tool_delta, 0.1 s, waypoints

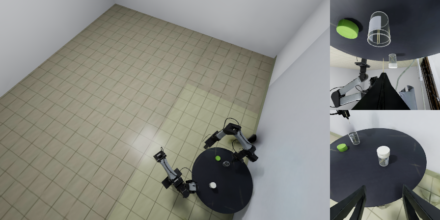R 279 1529 33, 89 46 4, 5 -1 -100, 60. L 639 1524 244, -55 72 -41, 58 -2 -82, 0. Camera 2056, 0 88 47, 100 0 0

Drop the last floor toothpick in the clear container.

R500500500500500500501 L499492510502496496500
